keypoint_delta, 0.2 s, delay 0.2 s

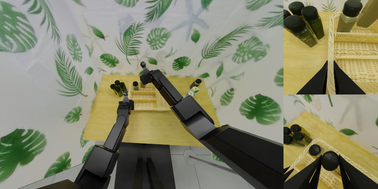R 12 471 413, -38 74 55, 82 -1 57, 44. L -107 571 264, -1 70 71, 100 0 2, 14. Base. Camera 642, 0 87 50, 100 0 0

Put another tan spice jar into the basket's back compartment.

R501522501511501504492502492 L500500500493500500506500500 B500500500
